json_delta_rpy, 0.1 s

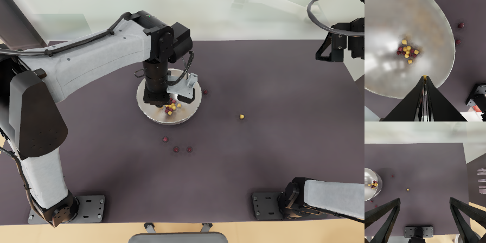R 279 -357 310, 47 0 -88, 0 -100 0, 98. L 282 55 115, -2 3 -100, -100 5 2, 6. Camera -33 -2 617, 45 -2 -89, -2 -100 1

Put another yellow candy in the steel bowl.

{"left": {"position": {"x": 6.2, "y": -0.1, "z": -9.7}, "rotation": {"roll": -0.2, "pitch": -0.2, "yaw": -0.1}, "grip": 0.07}}
